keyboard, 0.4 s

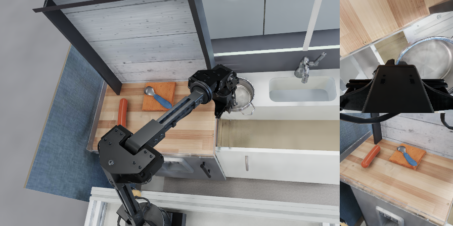R -27 653 312, -1 100 1, 53 0 85, 6. Camera 733, -25 87 42, 96 27 0

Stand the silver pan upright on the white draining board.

> d12 f18 w18 q6 x6
